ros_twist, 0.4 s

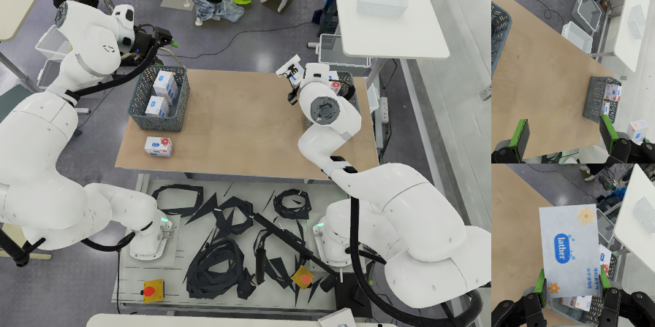R 432 -203 351, 80 0 -60, 42 -72 56, 55. L 505 274 393, 43 -52 -74, 28 -70 66, 81. Camera -221 -24 1069, 42 2 -91, 4 -100 0

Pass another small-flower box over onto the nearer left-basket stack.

right_twist: {linear: {x: -0.038, y: 0.220, z: 0.198}, angular: {x: -0.52, y: -0.55, z: 0.52}}
right_gripper: {position: 0.015}
left_twist: {linear: {x: -0.102, y: -0.078, z: 0.155}, angular: {x: -0.44, y: -0.35, z: 0.46}}
left_gripper: {position: 0.082}
